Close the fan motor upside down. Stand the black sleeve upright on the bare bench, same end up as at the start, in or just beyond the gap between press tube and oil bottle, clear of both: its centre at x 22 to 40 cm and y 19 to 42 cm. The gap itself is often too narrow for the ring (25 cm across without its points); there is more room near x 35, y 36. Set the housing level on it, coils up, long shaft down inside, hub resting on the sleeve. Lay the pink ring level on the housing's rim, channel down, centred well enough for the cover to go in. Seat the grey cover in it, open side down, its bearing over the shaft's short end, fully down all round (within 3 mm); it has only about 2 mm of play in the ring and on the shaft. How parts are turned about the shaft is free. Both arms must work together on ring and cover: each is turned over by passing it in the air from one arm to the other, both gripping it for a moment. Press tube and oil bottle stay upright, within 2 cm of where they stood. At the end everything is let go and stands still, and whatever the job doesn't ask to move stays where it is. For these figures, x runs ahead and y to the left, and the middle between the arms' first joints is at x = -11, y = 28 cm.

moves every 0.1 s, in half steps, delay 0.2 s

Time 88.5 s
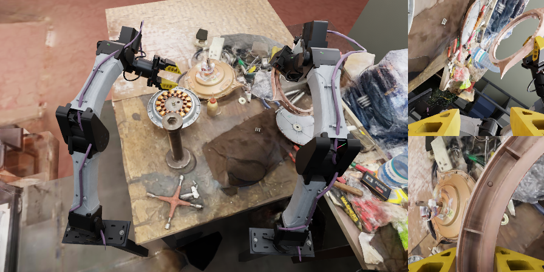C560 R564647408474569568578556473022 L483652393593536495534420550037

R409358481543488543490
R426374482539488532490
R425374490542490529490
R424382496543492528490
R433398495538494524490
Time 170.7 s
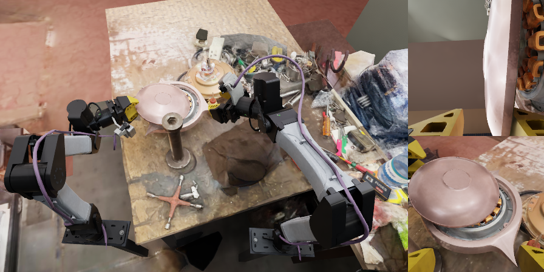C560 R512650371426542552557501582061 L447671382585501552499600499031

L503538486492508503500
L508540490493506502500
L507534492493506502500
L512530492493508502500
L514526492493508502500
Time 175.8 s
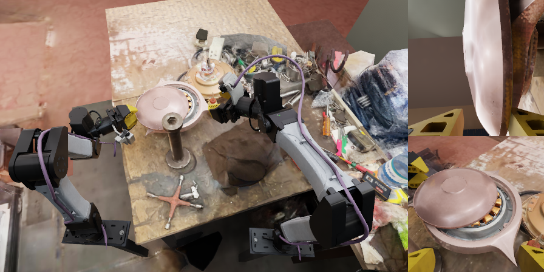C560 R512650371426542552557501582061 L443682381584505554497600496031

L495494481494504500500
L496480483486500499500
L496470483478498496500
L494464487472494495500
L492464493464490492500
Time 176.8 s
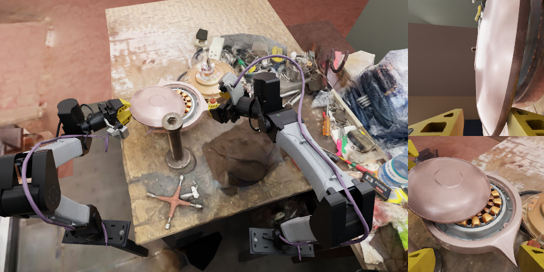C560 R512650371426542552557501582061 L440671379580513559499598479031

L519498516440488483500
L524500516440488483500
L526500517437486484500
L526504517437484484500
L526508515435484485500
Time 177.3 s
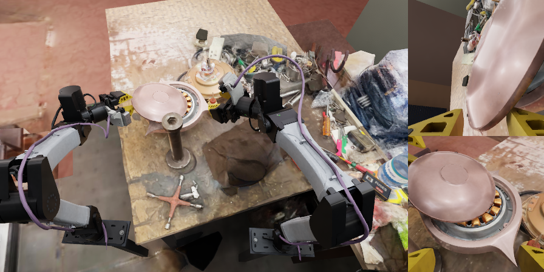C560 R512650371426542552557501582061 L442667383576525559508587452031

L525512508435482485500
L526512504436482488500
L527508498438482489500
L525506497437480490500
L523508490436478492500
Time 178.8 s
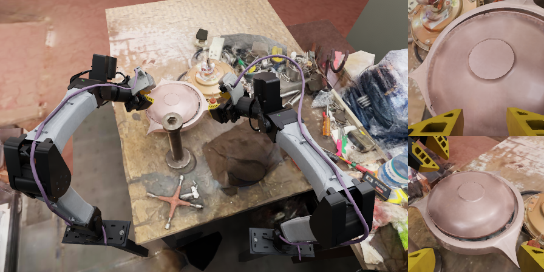C560 R512650371426542552557501582061 L458668387563565542541517410031

L511524494474494496500
L512524492474494496500
L516524493474494496500
L514520492477496498500
L507518492484498498500
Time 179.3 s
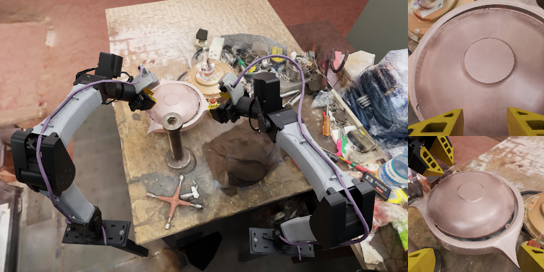C560 R512650371426542552557501582061 L460671387562569537546506411031

L504514491487498499500
L502512490488500497500
L502512490490500498500
L503512488490502498500
L503512488490502498500
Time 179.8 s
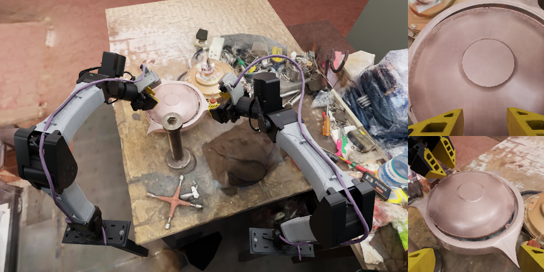C560 R512650371426542552557501582061 L461672388562570536548503412031

L504512489490502498500
L502510490490502498500
L502510490490502498500
L502510490490502498500
L504510491490502498500
L504510491490502498500
L503510493493502497500
L503508493493502497500
L505508493494502498500
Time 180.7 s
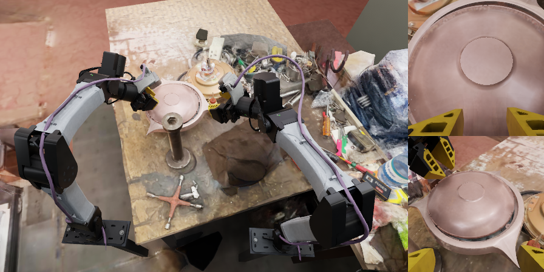C560 R512650371426542552557501582061 L461672387562571535548502412031

L505508493494502498500
L505508493494502498500
L505508493494502498500
L505508493494502498500
L505508493494502498500
L505508493494502498500
L504506495494502498500
L502502494
L501500496
L501496498
L502494501
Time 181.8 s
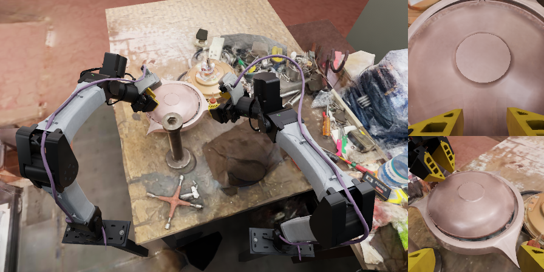C560 R512650371426542552557501582061 L461674386562572532547499412031

L502494501
R499502514488508504460 L502494501
R495502528478514506460 L502494501
R494502543468524511460 L502494501
R494498547463530513478 L502494501
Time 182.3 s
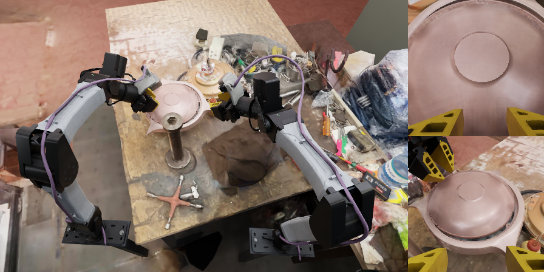C560 R512651372426543551558503581032 L461674386562572532547498412031

R494496547462534515491 L502494501
R493500545459536516500 L502494501
R491506544457536516500 L500494500
R490508543457536516500 L500496500
R492510542457538516500
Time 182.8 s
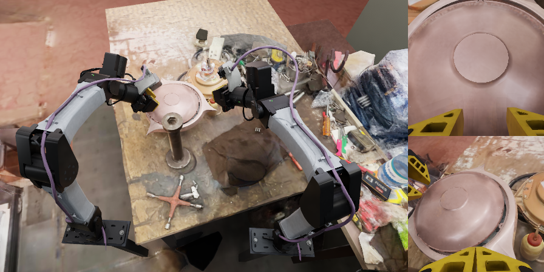C560 R511652382432549555571523567000 L461674386562572532547498412031

R491512539459540516500
R494516538459540516500
R491518539459540516500
R493518540462542515500
R492520538462544515500
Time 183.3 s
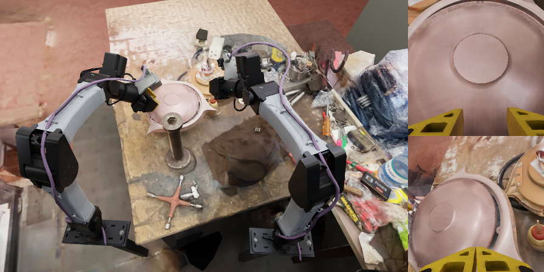C560 R509656391440557556580543542000 L461674386562571532547498412031

R493522534462544515500
R493524534464544516500
R496526533464546514500
R496530531464546514500
R495530530466548515500
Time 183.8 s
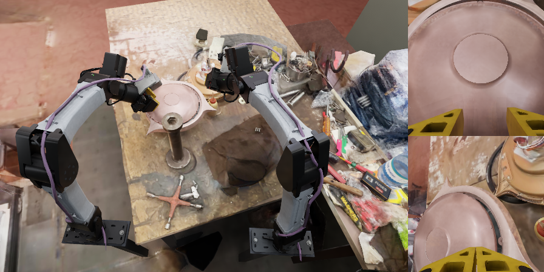C560 R507660400448564557582557511000 L461674386562571532547498412031

R497532529469548514500
R498536527469550514500
R499536525470550512500
R499538525474546511500
R499540525477544510500
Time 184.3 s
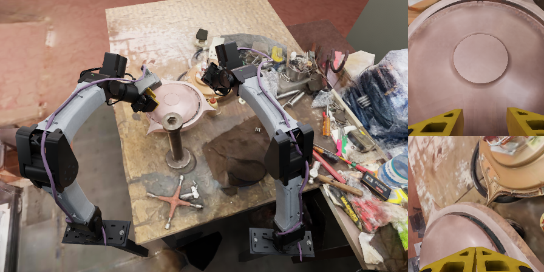C560 R506666407458570558575563478000 L461674386562571532547498412031

R496542526483534506500
R493536528488524504500
R494530521491516501500
R493522517494510500500
R495516513496506499500
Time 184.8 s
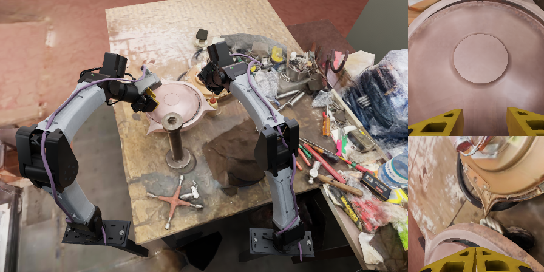C560 R505674413465574557564563457000 L461674386562571532547498412031

R493514512
R494516510
R494516510
R494516509
R494516509
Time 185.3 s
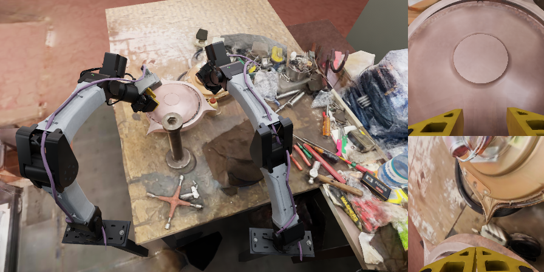C560 R503677416466575557562564454000 L461674386562571532547498412031

R498512506
R497510501
R500506500
R500504500
R500504500
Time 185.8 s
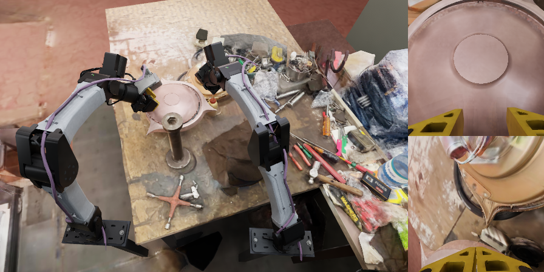C560 R503679417466575557562563454000 L461674386562571532547498412031

R501506498
R501506498
R501506498
R501506498
R501506498
R499508497
R501506498
R498506499
R498506499
R498506499
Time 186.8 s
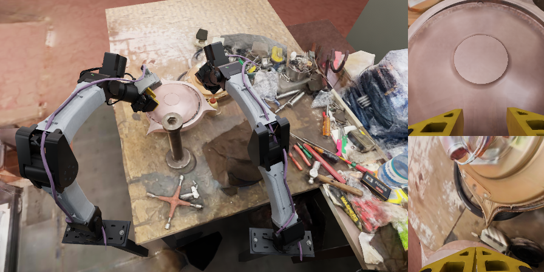C560 R503679417466575557562563454000 L461673386562571532547498412031

R499504497
R499504497
R498504499
R499504497
R499504497
R498504499
R498504499
R498504499
R498504499
R498504499
R499504497
R499504497
hold
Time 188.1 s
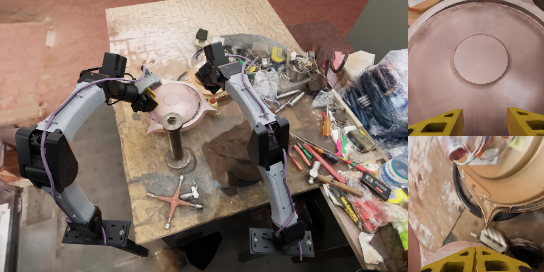C560 R503679418467575557562563454000 L461673386562571532547498412031

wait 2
R498512499
R497520501
R495530502
R494536504
R496528505
R496522505
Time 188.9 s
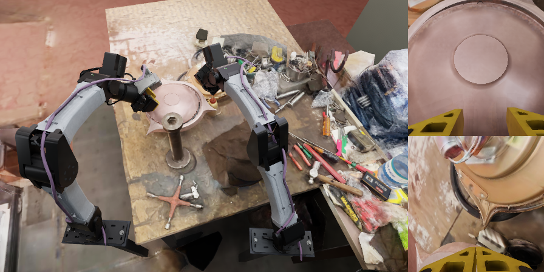C560 R502681417468576557563562453000 L461673386562571532547498412031

R498522506
R499520504
R497514503
R495510502
R494508500
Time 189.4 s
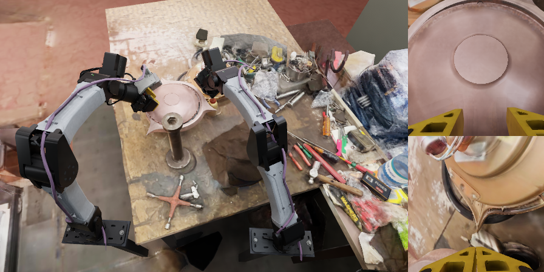C560 R502685418468576556563561452000 L461673386562571532547498412031

R491506496
R491498496
R490498498
R494498498
R496498499
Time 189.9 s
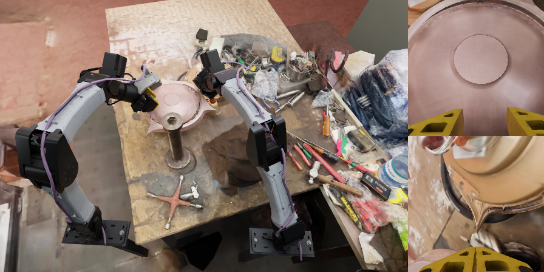C560 R501687417468576556563561453000 L461673386562571532547498412031

R496498499
R496498499
hold
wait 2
R497498497
R498496495
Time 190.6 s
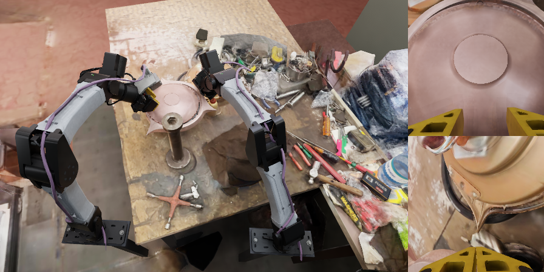C560 R501687417468576557563562453000 L461673386562571532547498412031

R498494495
R496492494
R497490492
R497490492
R497490492
R497490492
R497490492
R497490492
R496490494
R496490494
R496490494
R498490495
R498490495
R498490495
R498490495
R498490495
R498490495
R498490495
R498490495
R498490495
R498490495
R499490497
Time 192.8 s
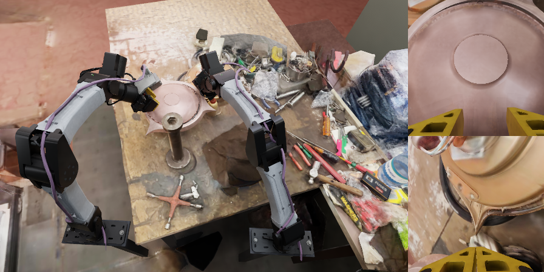C560 R501688418469576557563561453000 L461673386562571532547498412031

R500492500
R501494503
R501496503
R501496503
R499496502
R499498502
R497498501
R497496503
R497498503
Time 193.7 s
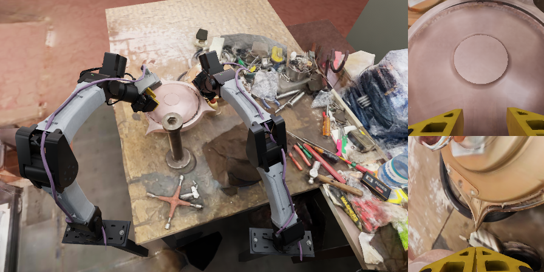C560 R500688417469576556563561453000 L461673386562571532547498412031

R497498503
R497498503
R497498503
R497498503
R497498503
R497498503
R499498504
R500498504
R502498505
R502498505
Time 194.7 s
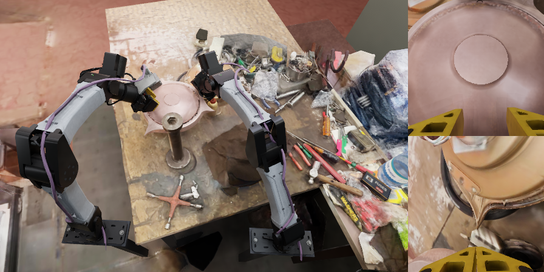C560 R499687416468576556563561453000 L461673386562571532547498412031

R502500505
R502498505
R502498505
R502498505
R502498505
R502500505
R502498505
R502500505
R502500505
R502498505
R502498505
R502498505
R502498505
R502498505
R502498505
R502498505
R502498505
R502498505
R504488506
R506476507
R510462502
R515462495
R523462481
R527454470496500494500
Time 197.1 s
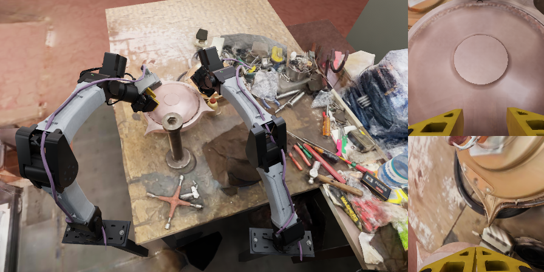C560 R499681417466574558562564455000 L461673386562571532547498412031

R527442463500492494540
R528424462509484493540
R525428463514472491540 L504498506500506500500
R523448464518464486523 L507498509499514502500
R519466469522458483515 L509496514499522502500
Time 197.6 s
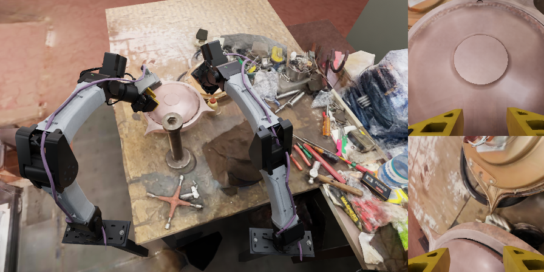C560 R501671411465574557565563458042 L461673386563571532547498412031

R521476474524456482500 L514500518497528501500
R520470478529454481500 L513510511496532500500
R518462477533454483500 L510514508494532500500
R515458474536454484500 L507514505494532500500
R516458470538452485500 L507512505494530500500
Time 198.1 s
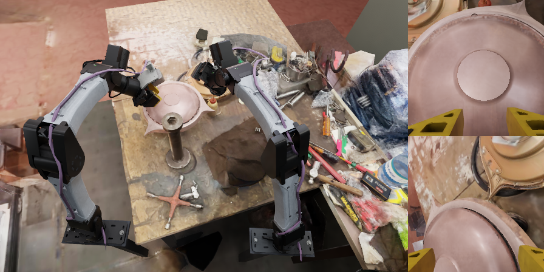C560 R503664404457571555577561482060 L464671390566571525535501406031

R516460470540454486500 L506514502494530500500
R516464470540454486500 L504516501494528500500
R514468469541456484500 L502520501492526499500
R513470466543456484500 L503522499492524499500
R514472465543456484500 L503522499492522499500
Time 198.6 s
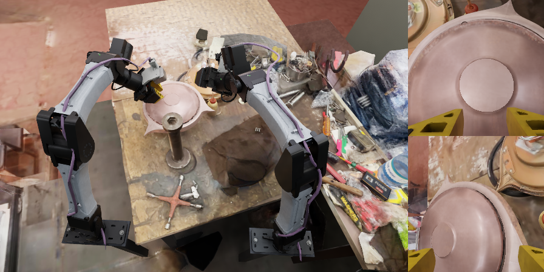C560 R506658396447565555582555515060 L466671393569571514518502402031

R515474463544458485500 L501522496490522498500
R515474463544458485500 L500520496490518498500
R516478459547460484500 L499520491490514498500
R514480458547460484500 L496518488490508498500
R515484456547460484500 L497516492490504498500
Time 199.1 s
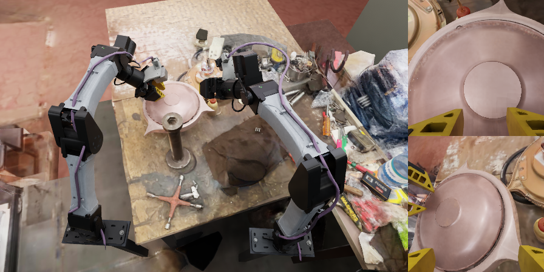C560 R508654387439557554579541546060 L467673395570571506505503400031

R513484460546462486500 L497514497490502498500
R512490464544466487500 L497514497492502499500
R509494471537472489500 L496514499492502499500
R507496477532476491500 L498514499492500499500
R507498483526480493500 L498514499490500498500
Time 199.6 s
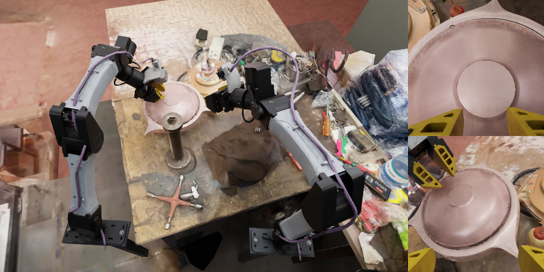C560 R511651377431550553569521569060 L467673393570571504503502400031

R508500484524484494500 L497514501492500499500
R508502484522486494500 L498514499492500499500
R510502487517488494500 L498516499490500498500
R509502488517488496500 L498516499490500498500
R509504488517488496500 L498516499490500498500
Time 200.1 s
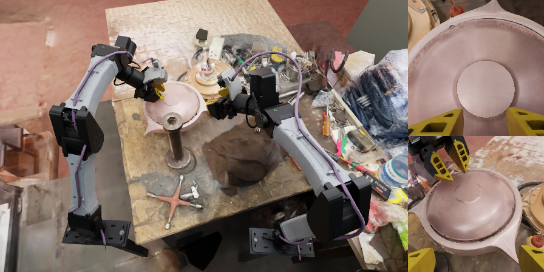C560 R511650373428545552562509578060 L467673393570571504503502400031

R508508490512490496500 L498516499492500499500
R506506496510494497500 L497516501492500499500
R506504500507496498500 L497514501492500499500
R506506500 L496510499494500498500
R506508500 L496508499494500498500
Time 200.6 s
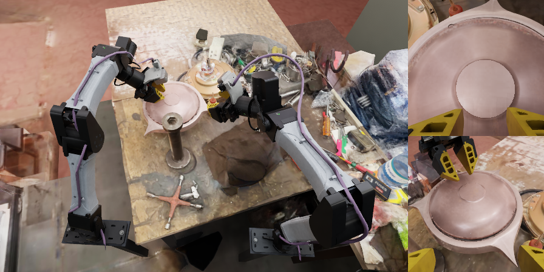C560 R511649371426543551558502581060 L467674393570571503503501400031

R506508500 L496508499
R506508500 L496508499
R506508500 L498508499
R506508502 L496508499
R504504501 L496508499
